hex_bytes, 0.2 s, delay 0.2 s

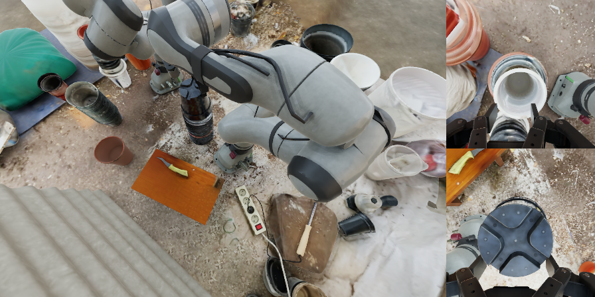R -92 501 449, 0 100 -1, -44 0 90, 88. L -571 519 973, 0 100 1, 95 0 -31, 53. Camera 863, 0 93 36, 100 0 0

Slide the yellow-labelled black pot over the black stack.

7F88027FF7FD7FF7E30007ED8148868188087FF653
